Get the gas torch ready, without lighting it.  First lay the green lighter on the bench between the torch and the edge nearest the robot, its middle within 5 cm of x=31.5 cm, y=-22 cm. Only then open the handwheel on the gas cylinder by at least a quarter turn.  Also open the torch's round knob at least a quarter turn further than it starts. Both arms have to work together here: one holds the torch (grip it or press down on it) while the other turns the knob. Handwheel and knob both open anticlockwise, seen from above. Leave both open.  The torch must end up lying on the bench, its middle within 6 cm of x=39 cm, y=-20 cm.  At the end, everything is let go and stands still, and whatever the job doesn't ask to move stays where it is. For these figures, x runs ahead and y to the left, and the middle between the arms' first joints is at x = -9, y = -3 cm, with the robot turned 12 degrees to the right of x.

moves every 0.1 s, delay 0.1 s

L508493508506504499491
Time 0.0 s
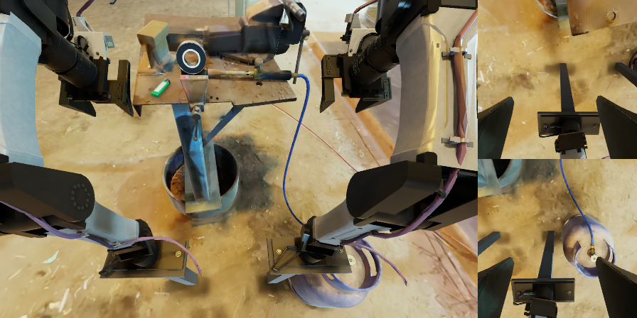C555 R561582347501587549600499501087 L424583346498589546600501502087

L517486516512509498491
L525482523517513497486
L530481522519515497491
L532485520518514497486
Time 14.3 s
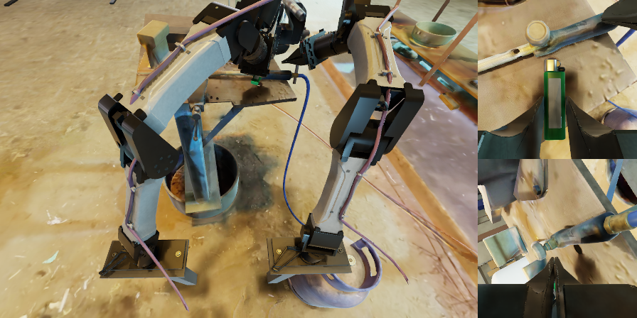C555 R535581402444558559538582457000 L516581387526557578595500469022

L499537499495500502490
L496531496496500502490
L496517495
L495507494500499499490
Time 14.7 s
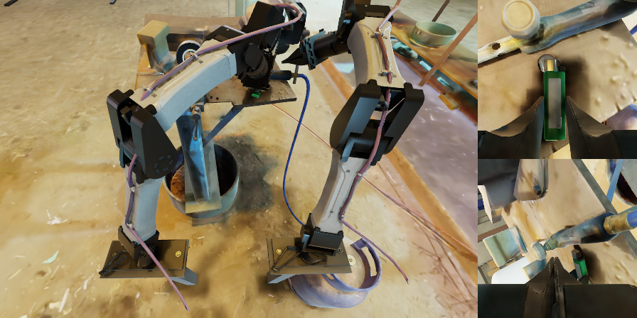C555 R535581402444558559538582457000 L517594388524562575595502468022

L495504494
L495505494
R501503502 L495505494498499500524
R501506504 L495506494498499500524
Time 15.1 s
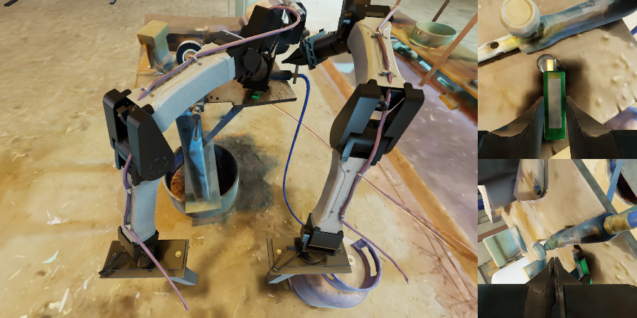C555 R535581402444557560538582457000 L517595388524561575595501468027

R502508505 L495495494498500500517
R502511504 L495486493
R502512504 L496476496506497498500
R502513504 L500467504516494494500
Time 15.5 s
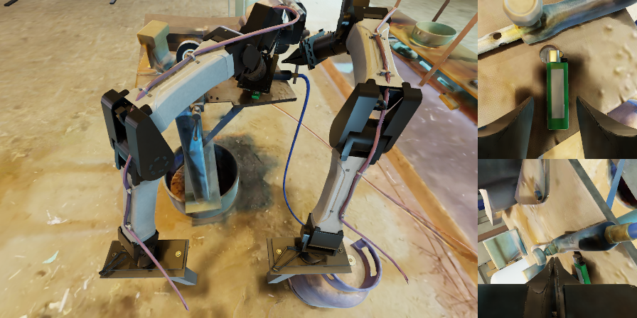C555 R536582405444556561538583459000 L516592387525561575595501468045

R502520502 L496471504520492494500
R501526500 L491473499521491495500
R501529497496500500500 L491479500522491497500
R501524494497500500500 L490487503521491499500
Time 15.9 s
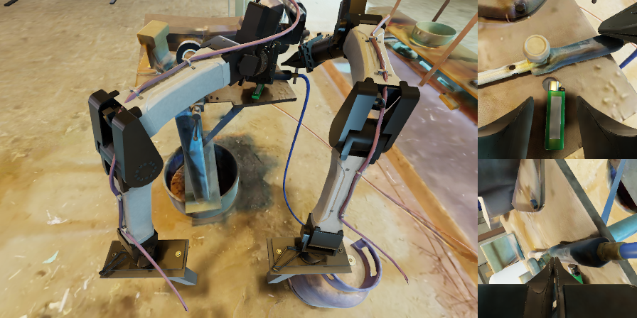C555 R536588407444557560538582458000 L518583392524537590597497475045

R500517493 L489497505520491501500
R501518491 L489501506519491501500
R501523491496501499500 L489501505519491501500
R501528491494501499500 L490499504520491501500
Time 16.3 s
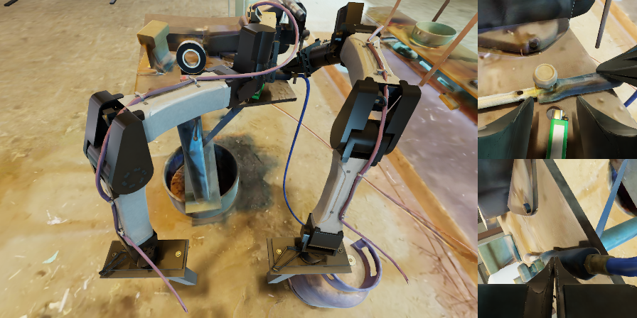C555 R536589407443553563538585463000 L517581398518511598598497482045

R501531491493501499500 L491502505512493503500
R501533491492500499500 L494510505502495506500
R501535491491500499500 L498515507498498506500
R501535491491500498500 L501511507499499503500
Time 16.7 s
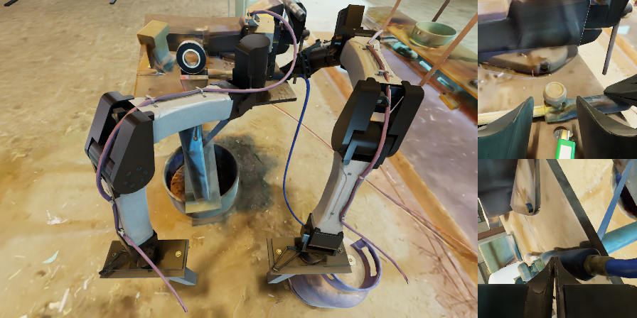C555 R536589407442551564536586465000 L516580400513500599599500487045

R501535491490501498500 L501503508
R501535491490501498500 L500497508
R501535491490501497500 L499495509
R501535491490500497500 L500497507
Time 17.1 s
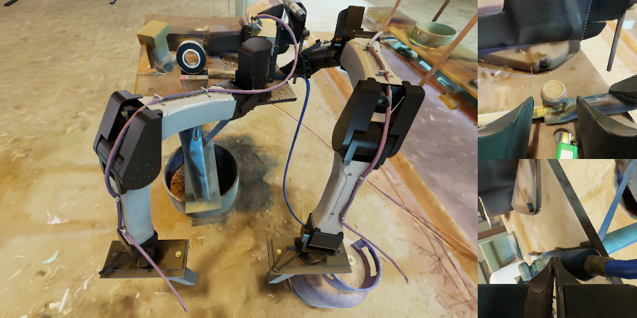C555 R536589407442550564536587465000 L516581403512500599599501488045

R501535491490500497500 L500499506
R501534492490500497500 L501501505
R501534492490500497500 L501501503
R501534492491500497500 L501501502
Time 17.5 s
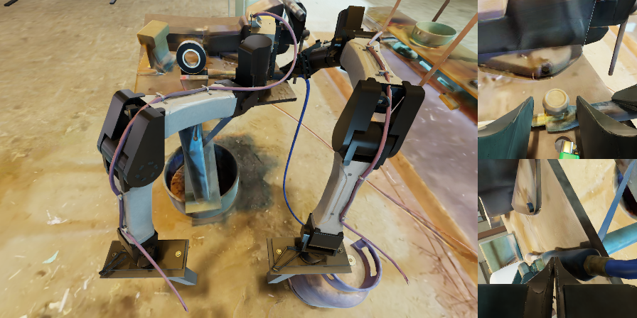C555 R536589407442550564536587465000 L516581404512500599599500488045

R501534492491500497500
R501534492490500497500
R501535491490500497500
R501534492491500497500
R501534492491500497500
R501534492490500497500
R501535491490500497500
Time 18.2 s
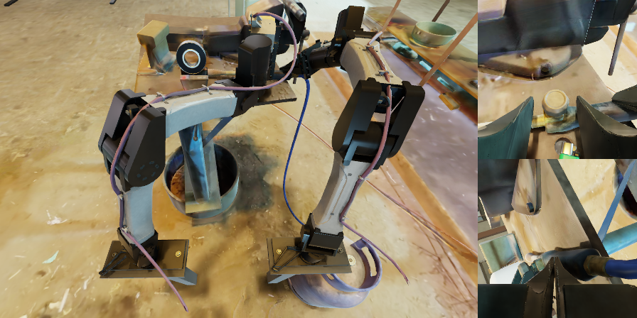C555 R536589407442550564536587465000 L516581404512500599599500488045

R501534492491500497500 L500500499500500500495
R501534492491500497500 L500501498500500500495
R501534492490500497500 L500501498500500500477
R501535491490500497500 L500501498500500501480
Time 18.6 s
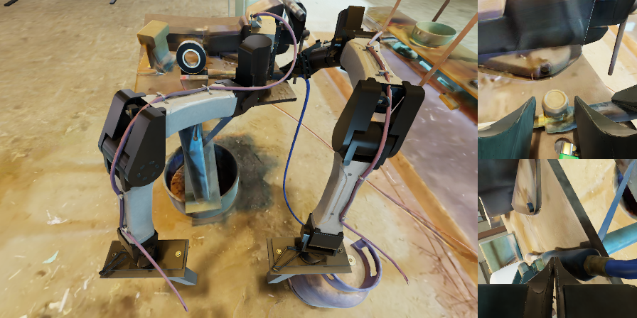C555 R536589407442550564536587465000 L516581404512500599599500488031

R501534492491500497500 L500501498499500501489
R501534492491500497500 L500501498500500500493
R501534492490500497500 L500501498500500500493
R501535491490500497500 L500501498500500500493
R501534492491500497500 L500501499500491500490
R501534492491500497500 L499502500500482500490
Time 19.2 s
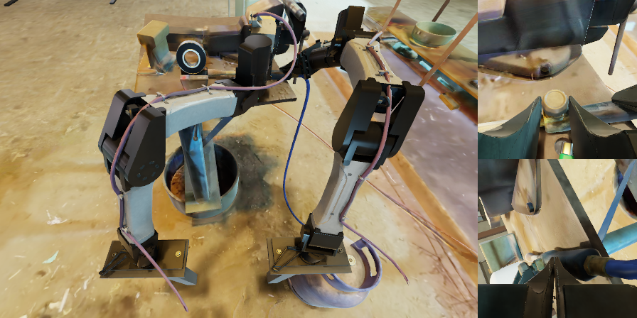C555 R536589407442550564536587465000 L516581405512500599599501488028

R501534492490500497500 L497501502500475500490
R501535491490500497500 L496502502500472499504
R501534492491500497500 L495502501500471499500
R502534492491500497500 L495502499500470499500
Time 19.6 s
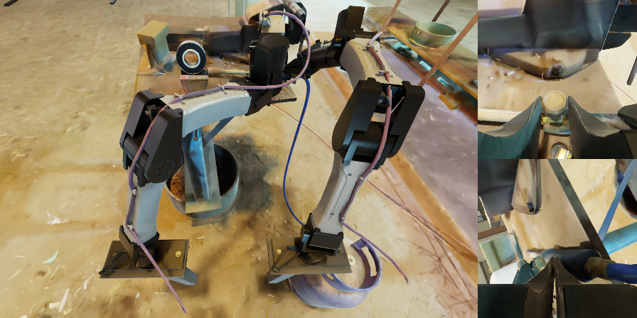C555 R536589407442550564536587465000 L516581406485500599599503515026

R502534492490501497500 L494503498500470498500
R502535492490501497500 L494503497501470498500
R502534492490501497500 L495503496501479498515
R502534492490501497500 L495503495501487498515
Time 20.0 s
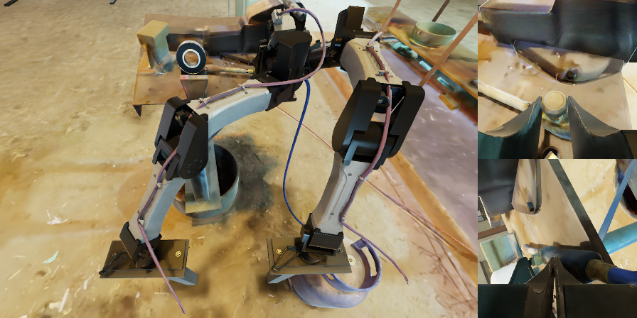C555 R536589407442550564536587465000 L516581407459500591591503541030

R502533494491501496500 L497503496501494499511
R502533494491501496500 L499502497501496499500
R502533494491501496500 L501503498
R502533494491501496500 L502504498
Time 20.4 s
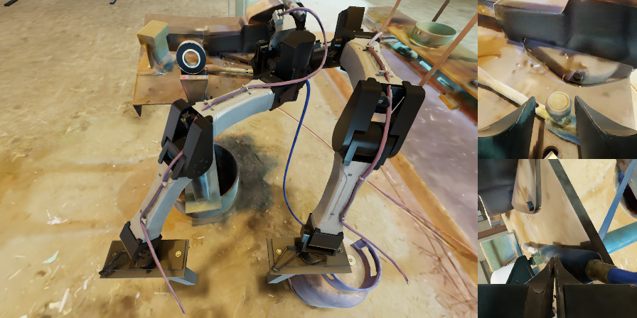C555 R536589407442550564536587465000 L514581406455500589589502545041

R502533494491501496500 L503503498500508500500
R502533494491501496500 L504500498500517499500
R502533494491501496500 L504497497499524500500
R502533494491501496500 L503483497502529497500
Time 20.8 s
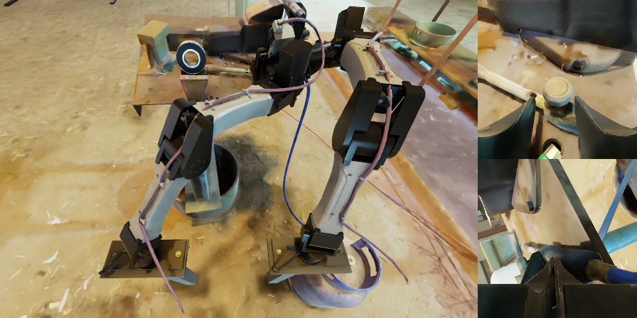C555 R536589407442550564536587465000 L515585405463501593593505537041

R502533494491501496500 L505483498502531497500
R502533494491501496500 L502484500501531497500
R502533494491501496500 L502485500501532498500
R502533494491501496500 L504484498502533497500
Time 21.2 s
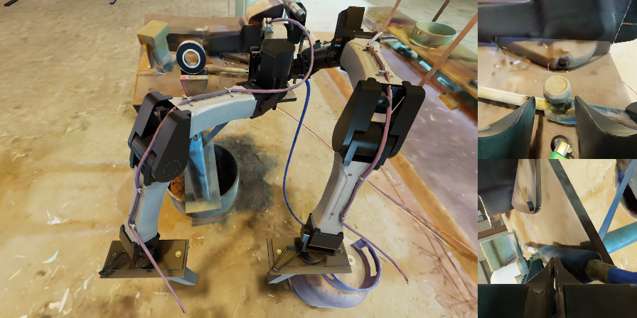C555 R536589407442550564536587465000 L515585405490502600599504510041

R502533494491501496500 L506485496502525497500
R502533494491501496500 L506486495502516497500
R502533494491501496500 L505489494502510498479
R502533494491501496500 L501490494501506498479
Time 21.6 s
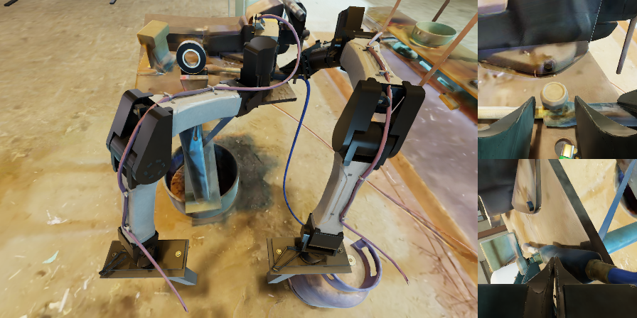C555 R536589407442550564536587465000 L517583406508502600600503492033

R502533494491501496500 L498489494501504498488
R502533494491501496500 L500489494501504498494
R502533494491501496500 L500489494501504498494
R502533494491501496500 L499490495501502498494
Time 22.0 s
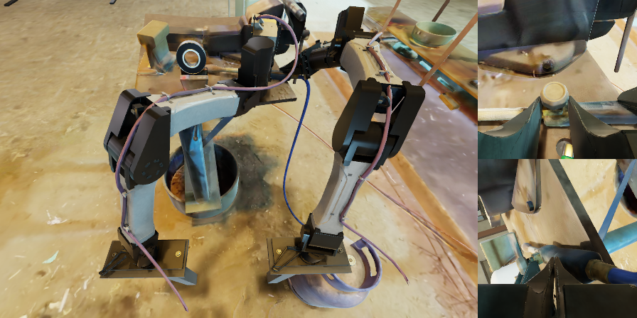C555 R535589407441550564535587465000 L516583406510502599599503489027

R503533494491501496500 L499490497502493498504
R503533494491501496500 L498491498502484498500
R503533494491501496500 L499491499502477498500
R503533495492501496500 L498492503503472497500
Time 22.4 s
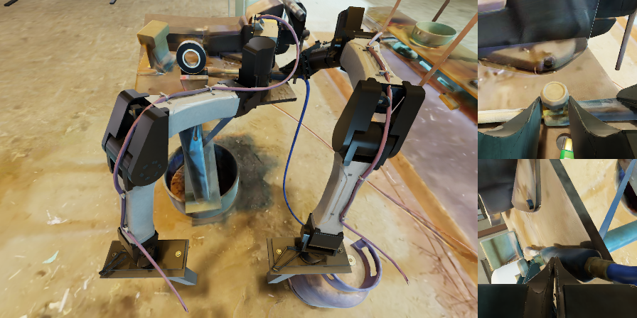C555 R535589406441550563535587465000 L516583404503504600600505497027

R504533496492501496500 L497493505504470497500
R503533496492501496500 L496494505504470497500
R503532496492501496500 L495495505503470497490
R503533496491501496500 L495496504503471496490
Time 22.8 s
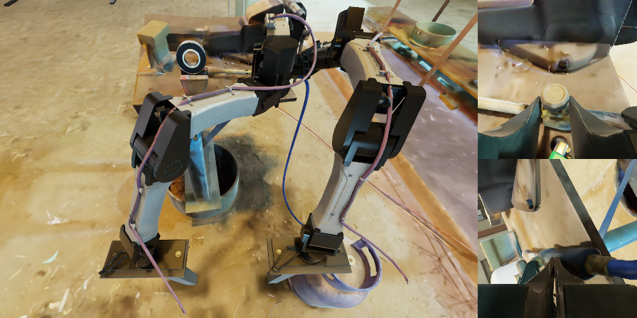C555 R535589406441550564535587465000 L516583405475502597597507525029

R503533496491501496500 L495497503504470496490
R503533496491501496500 L495498502505470495490
R503533496491501496500 L495498502505479495490
R503533496492501496500 L497498500504488495490
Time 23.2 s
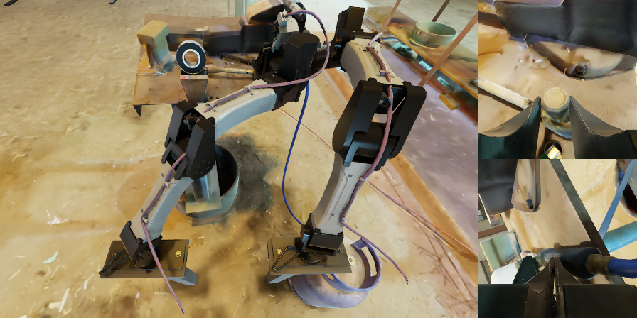C555 R535589406441550564535587465000 L515582406450501587587506550029

R503532497492501496500 L498499500503494496490
R503533497492501496500 L500499501503495496490
R503533497491501496500 L500499501503496496490
R503533497491501496500 L500498500504496496490
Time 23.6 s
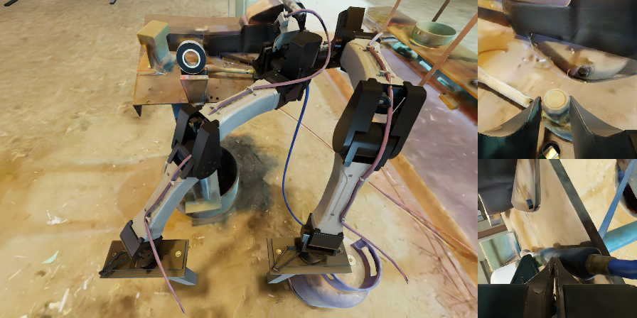C555 R535589406441550564535587465000 L515582406448501585585506552028

R503532497492501496500 L500498500503497497490
R503533497492501496500
R503533497492501496500 L500498500
R503533497492501496500 L500498500
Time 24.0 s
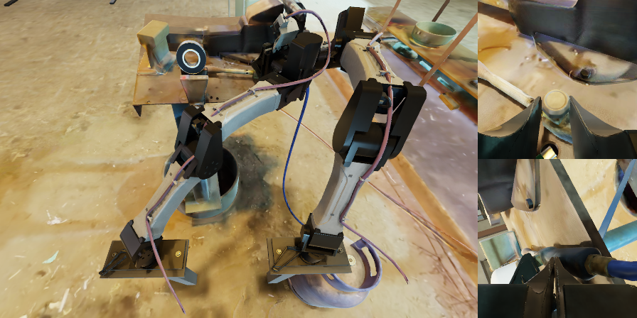C555 R535589406441550564535587465000 L514583406445500584584503555028

R503533497491501496500 L501498500
R503533497491501496500 L501498500
R503532497492501496500 L501498500
R503532497492501496500 L500498500
R503533497492501496500
R503533497492501496500 L501498500501501500514
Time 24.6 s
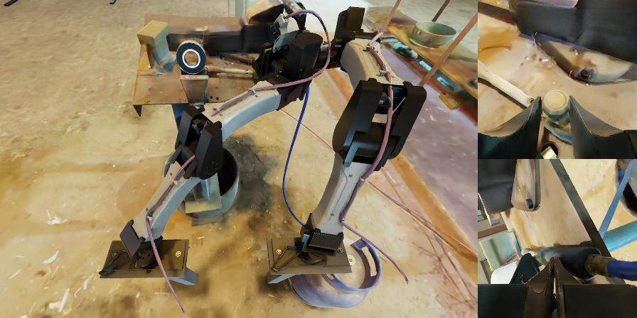C555 R535589406441550564535587465000 L514583406445500584584503555028

R503533497492501496500 L500498500500501500514
R503533497491501496500 L500502500498501502510
R504533497491501496500 L499506499497500504500
R504532498492501496500 L499504500
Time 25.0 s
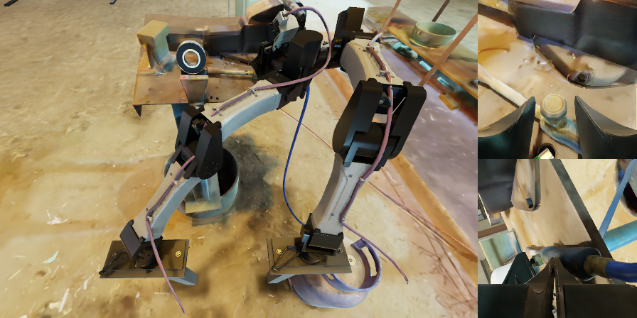C555 R535589406441550564535587465000 L515581406446499584584498554041

R504532498492501496500 L499505499497500503500
R504532498492501496500 L500507499497508504500
R504532498492501496500 L501503499499516502500
R504532498492501496500 L501497499500522501500
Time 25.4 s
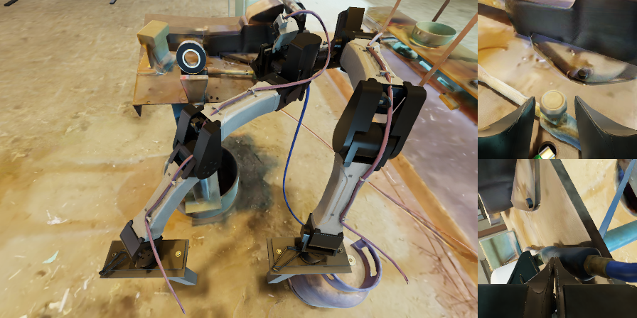C555 R535589406441550564535587465000 L515583405451500587587501549041

R504532498492501496500 L502494500499525501500
R504532498492501496500 L504497502499526501500
R504532498492501496500 L504502505499526501500
R504532497492501496500 L504506507499527501500
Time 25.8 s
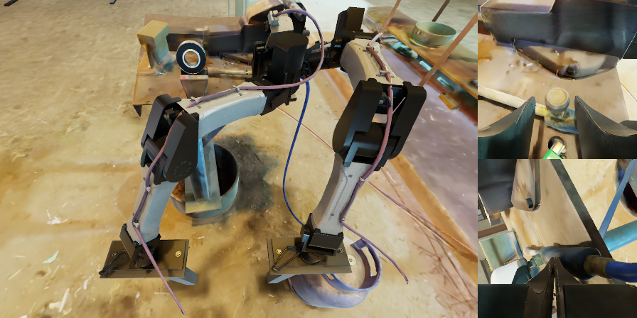C555 R535589406441550564535587465000 L515579403475499597597500525041

R504532498492501496500 L505507506499527502500
R504532498492501496500 L506505504499528501500
R504533498492501496500 L506504503499528501500
R504532498492501496500 L506504502499520501500
